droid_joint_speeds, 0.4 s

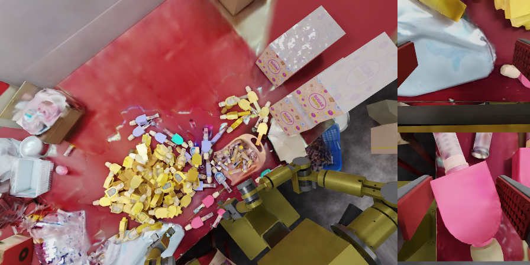R joints -54 113 -158 73 -143 82 -12, 282 142 65, -7 43 -90, 100 -1 -8, 57. L joints -121 -83 108 -117 -24 143 -33, 406 441 127, 0 1 -100, 2 -100 -1, 83. Camera 603 42 1304, 8 -6 -100, -64 -77 0

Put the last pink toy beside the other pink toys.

[-0.07, -0.01, -0.02, -0.06, -0.04, -0.09, -0.04, 0.55, 0.00, 0.00, 0.00, 0.00, 0.00, 0.00, 0.00, 0.00]
